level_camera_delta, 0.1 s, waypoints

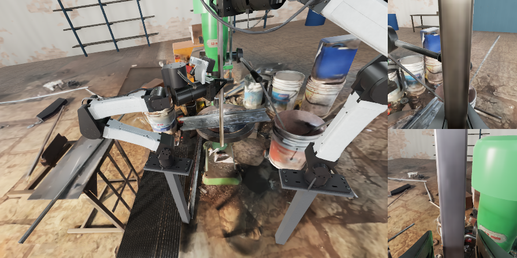R 67 7 567, -49 2 87, 87 -2 49, 38. L 75 238 568, 86 1 52, 52 0 -86, 13. Camera 569, -7 62 78, 99 12 0

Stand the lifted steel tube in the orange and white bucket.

R497498503501497501462 L500500499499499499487
